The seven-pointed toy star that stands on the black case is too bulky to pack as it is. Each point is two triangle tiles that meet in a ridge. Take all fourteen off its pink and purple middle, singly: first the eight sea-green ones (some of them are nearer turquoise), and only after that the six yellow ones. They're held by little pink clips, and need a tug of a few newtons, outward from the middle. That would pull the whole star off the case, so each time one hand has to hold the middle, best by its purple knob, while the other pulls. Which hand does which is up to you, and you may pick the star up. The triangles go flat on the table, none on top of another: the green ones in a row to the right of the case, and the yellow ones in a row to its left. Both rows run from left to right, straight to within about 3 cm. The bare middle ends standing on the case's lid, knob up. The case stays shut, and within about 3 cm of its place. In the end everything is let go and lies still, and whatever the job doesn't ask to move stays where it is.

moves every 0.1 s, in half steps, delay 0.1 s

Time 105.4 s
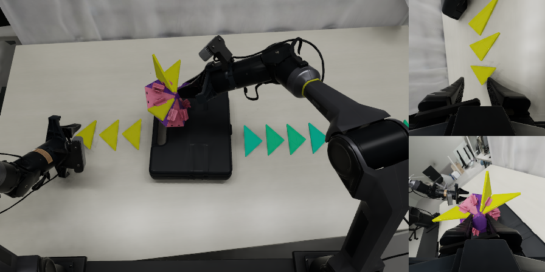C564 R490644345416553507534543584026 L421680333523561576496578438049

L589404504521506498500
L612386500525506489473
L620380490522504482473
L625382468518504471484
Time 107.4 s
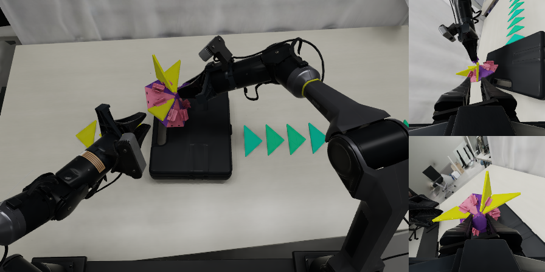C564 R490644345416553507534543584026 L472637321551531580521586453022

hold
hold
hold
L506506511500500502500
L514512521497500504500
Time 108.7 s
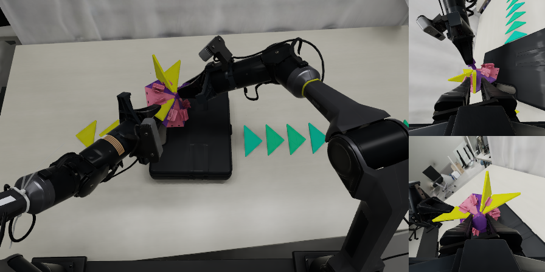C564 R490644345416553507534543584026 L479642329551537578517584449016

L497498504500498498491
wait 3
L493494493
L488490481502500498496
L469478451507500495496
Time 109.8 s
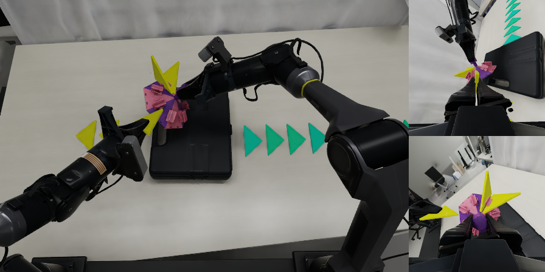C564 R490644345415552507534544583026 L471637318552531580520586453004

R497500495 L422500480516488509496
R495500493 L423518539511486525496
R495498493 L420532580505486536496
R497498495 L408550600498488538496
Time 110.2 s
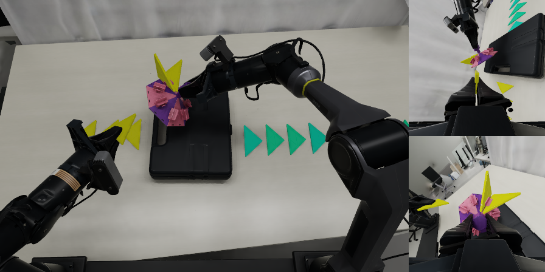C564 R491644346416553508535543583026 L456639319541530586515591461004

R498498498 L399562606492492537496
R498498498 L386572591487494532496
R498498498 L380580576486496528496
R498498498 L375588552481498521496
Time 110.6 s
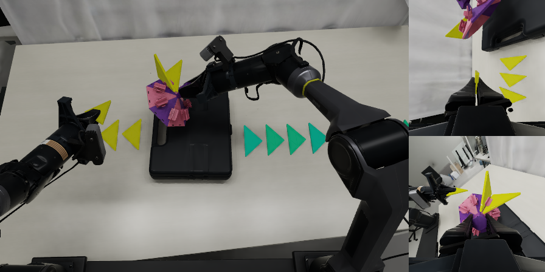C564 R491644346416553508535543583026 L439651333529544585501589454004

L372594537480500516496
L378594516480502510496
L385594501480504506496
L412586492485502501496
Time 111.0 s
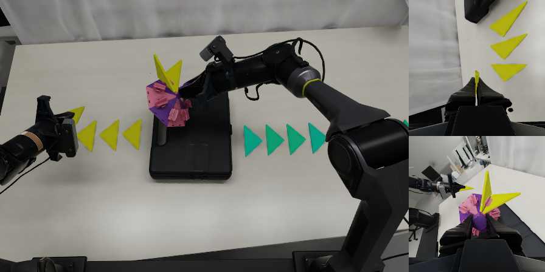C564 R490644346416553508535543583026 L418667339523556579494582443004

L435580489490504500496
L467554493496504501496
L486532497
L498512500
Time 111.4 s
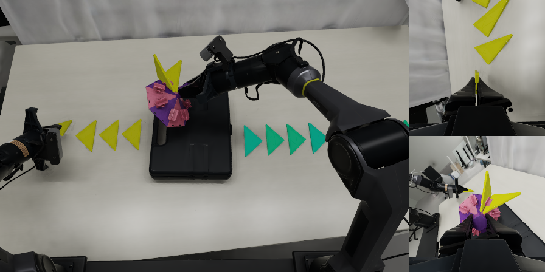C564 R490644346416553507534543584026 L407680338523562575495577437004

hold
hold
hold
hold
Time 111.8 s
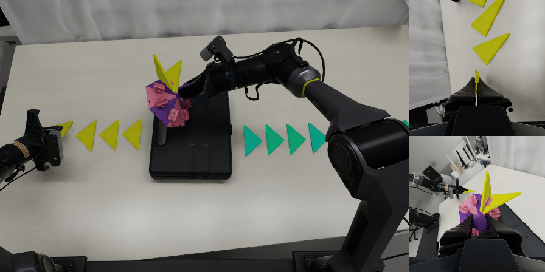C564 R490644346416553507534543584026 L407681338524562575493578438004

R498500498508500491490 L496498497500500500540
R498498498516500483490 L497498495500500500540
R497496495538502463490 L493498476500500500535
R496494497558504446490 L490498459500500500516
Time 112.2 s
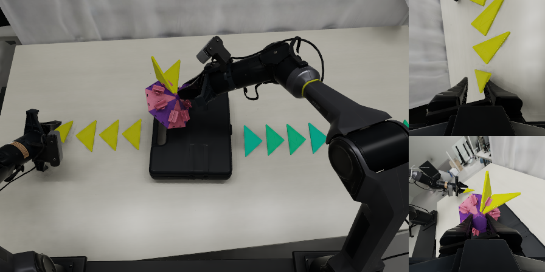C564 R490643344420559510535532588026 L406681337523562575494578438044

R497496495585502436490 L504486452504506503505
R501498496601498433490 L521472455507510506500
R505502497614488440490 L559444481514518511500
R506498501621476449490 L591422502520524514500
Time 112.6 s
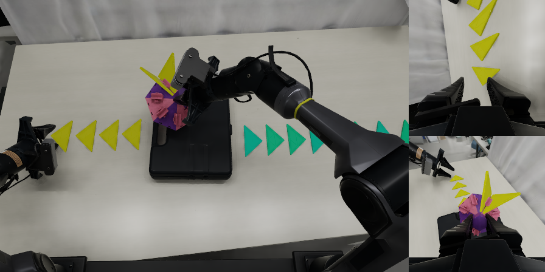C564 R488643341441573536532480593026 L406678332523560577492580440049

R505494503617458467490 L620402510526526513473
R508484512602454480490 L631394506528526512473
R497480504573454492490 L588432498519516508484
R494476499558442504490 L587436483518516504500
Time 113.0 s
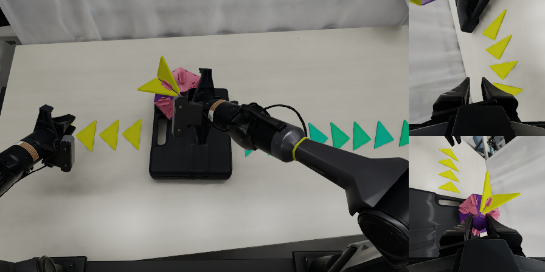C564 R491646341446557562502427569026 L424662334531549581478587456024

R495476493555426509490 L601426474520518504500
R498480487545408511490 L623408458526524501500
R496490481533396509490 L627404446529526498500
R497500477518404504490 L618410432528526493500
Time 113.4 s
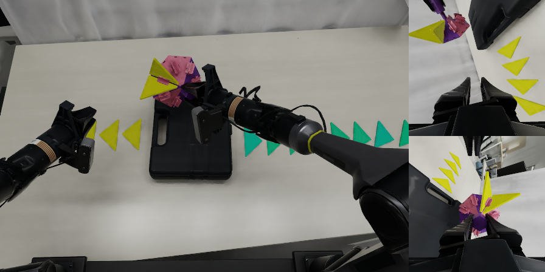C564 R492642343423538551482410539026 L442648331541538583472592472022

R497498475511414498490 L612414423526526491500
R499500475502444498490 L599438443516524491500
R500504478496466499490 L593458464508524491500
R500506480492484500490 L567486491499518496500
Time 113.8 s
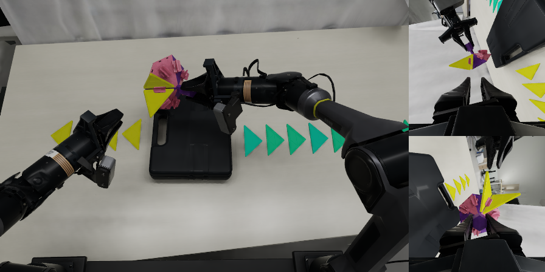C564 R492641343409536520468407519026 L461634321556523580474596490022

R501506486491492502490 L547496510496512499500
R500506490491494504490 L524504513496504501500
R500504492491496504490 L511506506
R499504494493496503490 L504504503
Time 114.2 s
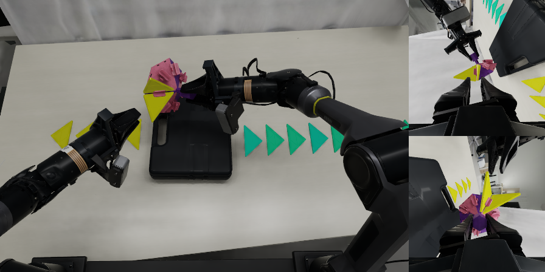C564 R492641341408536515467408519026 L468633321562523575475596492022

R501502496
hold
hold
hold
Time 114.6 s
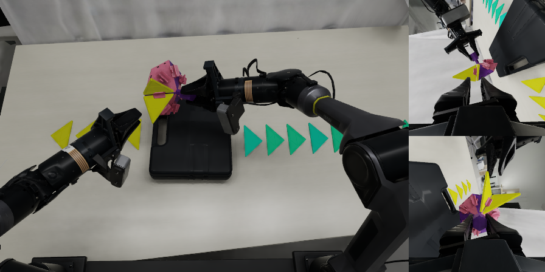C564 R492642340407535513468408521026 L468633321561523576475596491022

hold
hold
hold
L505506513498502500500
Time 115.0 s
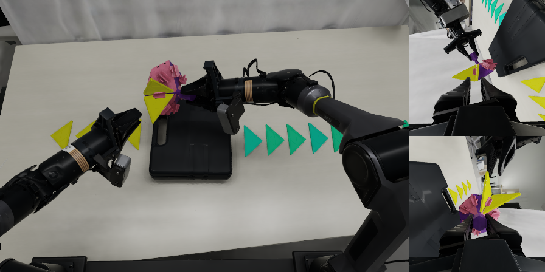C564 R492642340407536513468408521026 L468633321561524576474596491022

L513512527496502501500
L523514535494504501500
L531512537496508501500
L532512533496508501500
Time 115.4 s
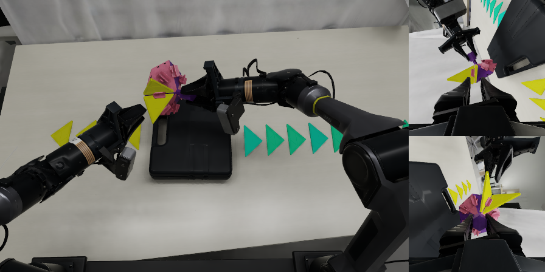C564 R492642340407536513468408521026 L471636326561527574473596488022

L531512527496508501500
L525508517498506500500
L520506512
L511502504500504500478
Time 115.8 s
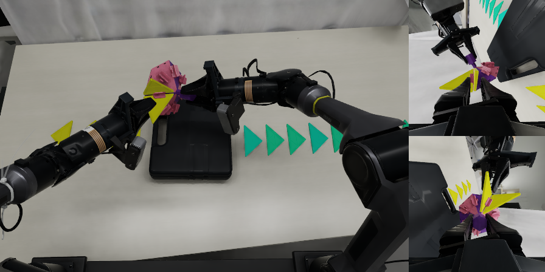C564 R492642340407536513468408521026 L475638331563529572472595487022

L506498501500502500478
L502496498500502498491
hold
hold
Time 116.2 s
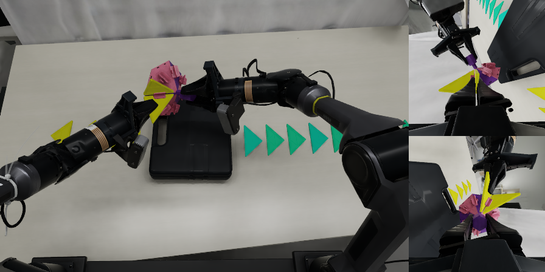C564 R492642340408536513467408521026 L476638332564529571472595487004

hold
L494496489500500500497
L486494477502498498496
L461486451506494499496
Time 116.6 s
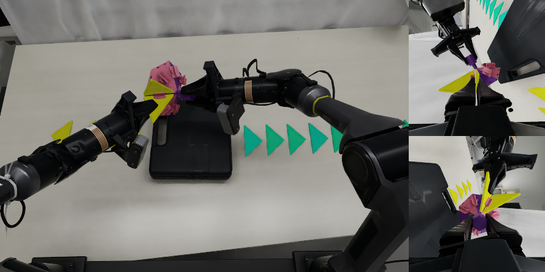C564 R492642340407536513467408521026 L476638331564529571472595487004

L437480428509488498496
R506502509 L412480421511480496496
R506502509 L397484424513472497496
L399500465506470501496
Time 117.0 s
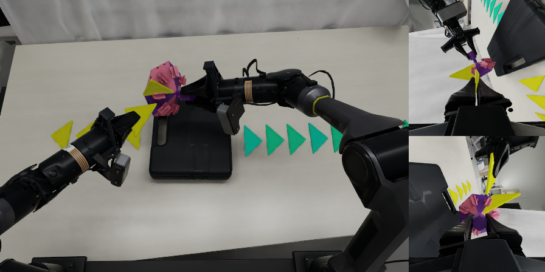C564 R492642340408536513467408521026 L465634321559524577474596489004

R497498495 L404514501499472504496
R497498495504498501490 L400536549487474505496
R497498495506496501490 L395552576476474505496
R499500496527486499490 L384562587473476505496
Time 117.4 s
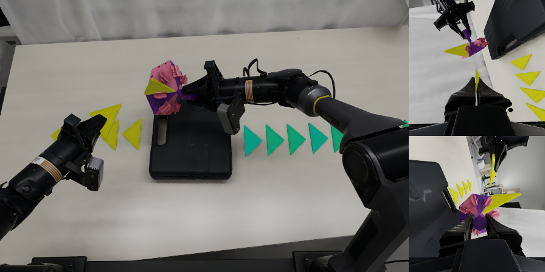C564 R492642341408536514467408519026 L446639324542530586474594480004

R501500496547478497490 L374570587471478502496
R501502496568470496490 L366576569472478498496
R502504498578466496490 L362582556471480494496
R502504498564472499490 L360588535471480492496
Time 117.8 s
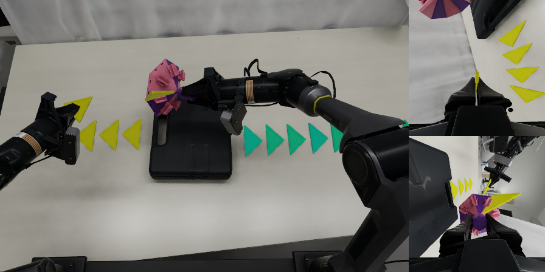C564 R493642341407535512464407491026 L426651336531544584477589462004

R502502498545480499490 L359592520471480490496
R500500498522488500490 L365592503474482489496
R498500500508494502490 L371592492476482487496
L401586486482488488496
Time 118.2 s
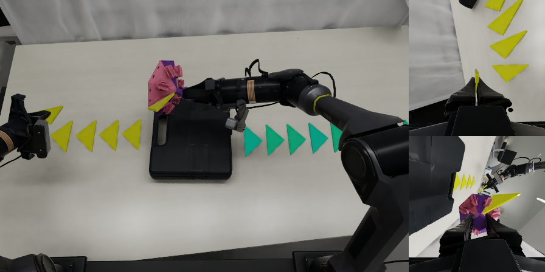C564 R493642341406533511465414463026 L400669339522558578489581443004

L428580483488490489496
L463556490493496494496
L484534497
L496510501
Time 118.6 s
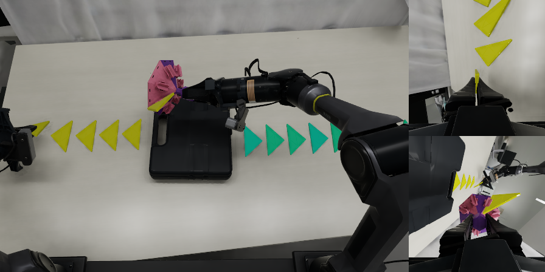C564 R493642341406533510466414463026 L391680337521563575496577436004

hold
L497496504
L497496504
L497496504
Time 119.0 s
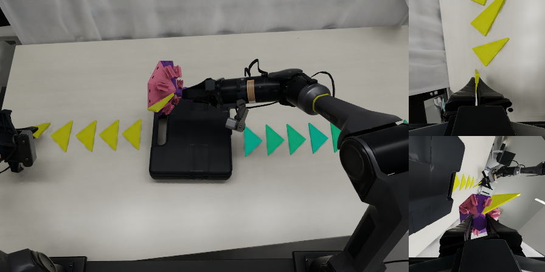C564 R493642341406533509466413463026 L391681337522563575494577437004

L500496502
L500496502
hold
hold
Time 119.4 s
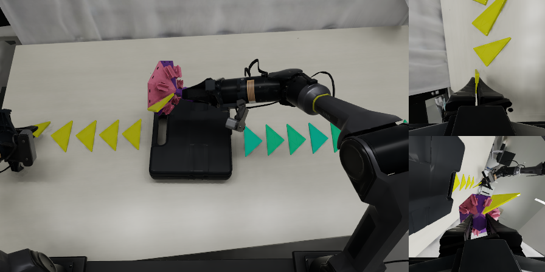C564 R493642341406533509466413463026 L391680337522562575495578437004

hold
L498500498500500500540
L499500496500500500540
L494500478500500500535
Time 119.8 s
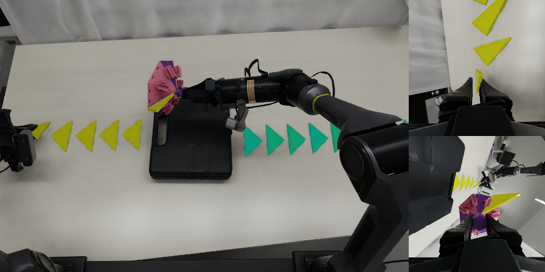C564 R493642341406533509466413463026 L390680337522562575495578437023

L492502462500500500516
L501494457500500500505
L512484460502502500500
L546460493506502499500
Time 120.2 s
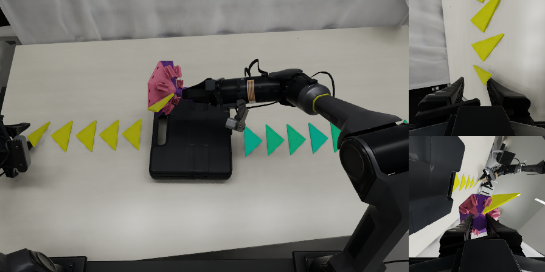C564 R493642341406533509466413463026 L388680333520561577497579438049

L573442521509500498500
L606424540514498493500
L623414546515494489500
L632412533514494482473
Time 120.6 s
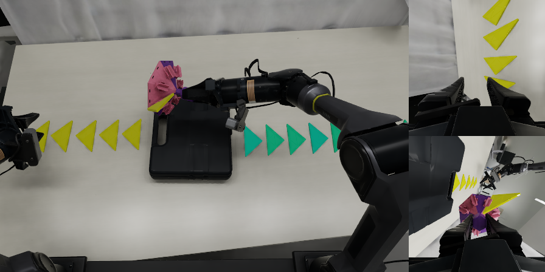C564 R493642341406533509466413463026 L403667338522553582497584446049

L637412520513494478473
L639416500512494472485
L640420486511494467500
L638424465508498463500
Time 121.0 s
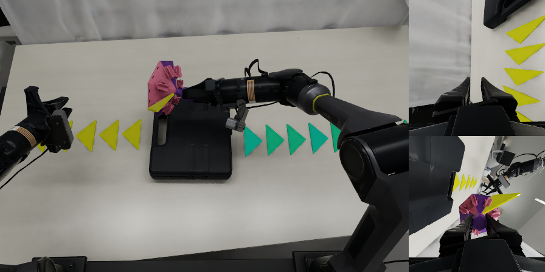C564 R493642341406533509466413463026 L424652341526543586506589454023

L635426450504500458500
L631430429500502451500
L627436416497504446500
L615448405489508443500
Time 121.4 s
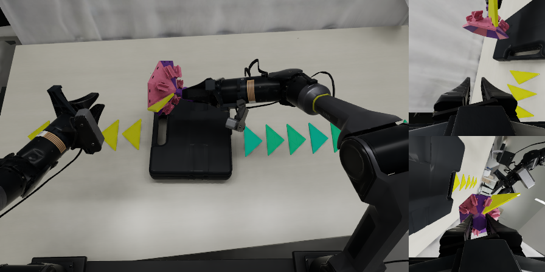C564 R493642341406533509466413463026 L448638333537530588526588459023

L604456399485512444500
L589478426479512453500
L579498455475510464500
L556514487476506479500
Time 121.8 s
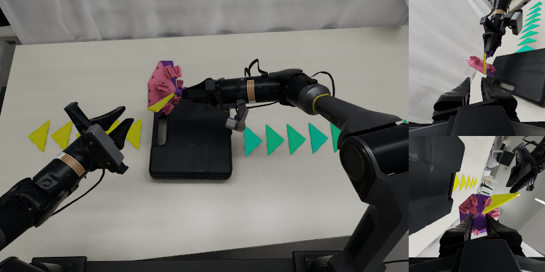C564 R493642341406533509466413463026 L465630320551522583546575452023

L540516506482504490500
L523512509488502498500
L513510505494502501500
L506508499
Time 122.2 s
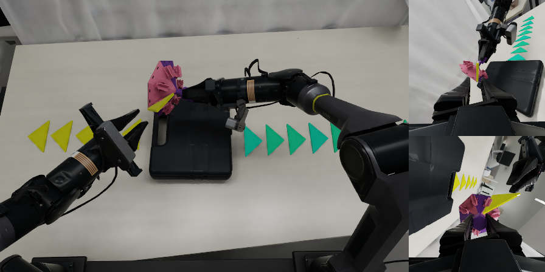C564 R493642341406533509466413463026 L471631320554525581550568446023

L504506499
L504504499
L504504499
L504504499
L502502498
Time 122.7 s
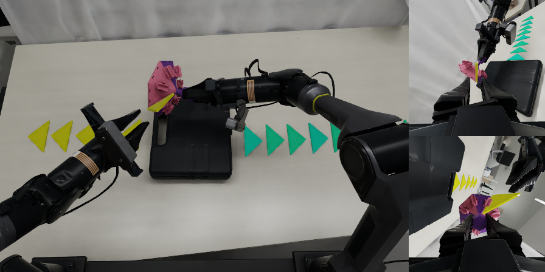C564 R493642341406533509466413463026 L472632320554526580549567445023

hold
hold
hold
hold
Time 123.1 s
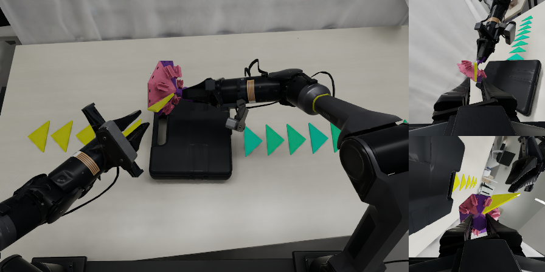C564 R493642341406533509466413463026 L472632319554527580549567444023

L507502514498500500500
L517504528
L523510537495500503500
L527514538495502503500
L525512536
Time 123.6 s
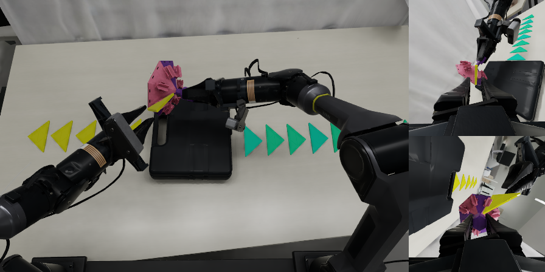C564 R493642341406533509466413463026 L474633324554529579549566443023

L524514531495502503500
L518510522
L513504517
L509504508500500502477
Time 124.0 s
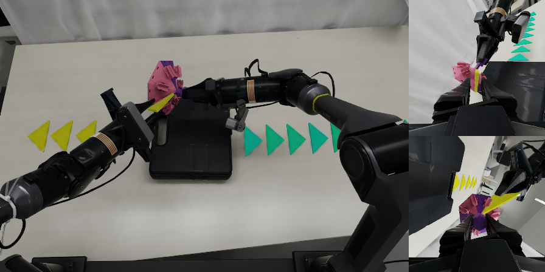C564 R493642341406533509466413463026 L478635329554531578548565441023

L505502503502500502477
L502502500502500502490
hold
hold
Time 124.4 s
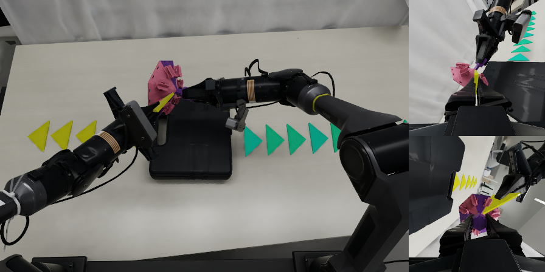C564 R493642341406533510466413463026 L479636329554532578548565441004

hold
L494496491
L488490481502500498496
L466478454507500495496
